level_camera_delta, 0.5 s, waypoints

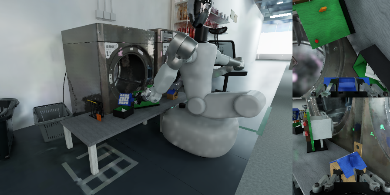R 431 374 1693, -92 37 -15, -16 0 99, 29. L -102 370 1151, -51 37 77, -13 85 -50, 34. Camera 758, 0 29 96, 100 -1 0

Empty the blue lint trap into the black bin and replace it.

R500500500500500500501 L502519495490512527466
